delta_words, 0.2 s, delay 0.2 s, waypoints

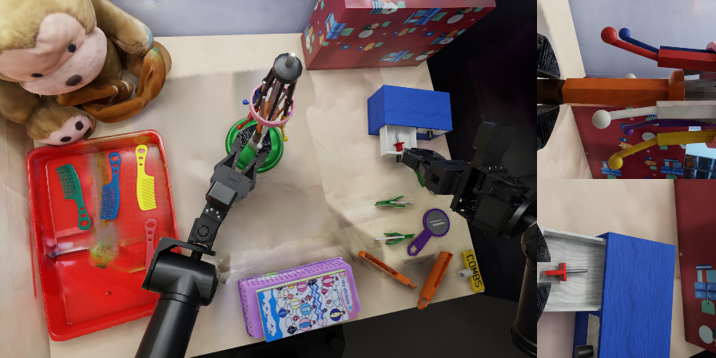R 455 630 199, -4 79 61, 100 0 7, 17. L 90 627 227, 46 5 89, 89 0 -46, 22. Camera 731, 17 97 18, 99 -17 0

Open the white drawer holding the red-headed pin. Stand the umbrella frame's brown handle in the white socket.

R left 1 tipaway 0 close 1 L down 10 ccw 2 close 22
